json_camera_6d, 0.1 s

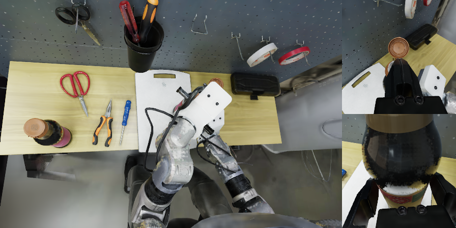R 58 -23 662, -44 -79 43, 89 -33 32, 63. L 92 -45 493, 49 -56 66, 73 68 4, 0. Camera 716, 25 -21 -95
{"right": {"position": [0.058, -0.023, 0.662], "rotation": [0.113, -0.521, -0.846, 0.889, -0.327, 0.320], "gripper": 0.063}, "left": {"position": [0.092, -0.045, 0.493], "rotation": [0.474, -0.463, -0.749, 0.729, 0.683, 0.039], "gripper": 0.000}}

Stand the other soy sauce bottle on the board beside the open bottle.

{"right": {"position": [0.058, -0.023, 0.662], "rotation": [0.114, -0.521, -0.846, 0.889, -0.327, 0.321], "gripper": 0.028}, "left": {"position": [0.092, -0.045, 0.493], "rotation": [0.474, -0.463, -0.749, 0.729, 0.684, 0.039], "gripper": 0.000}}
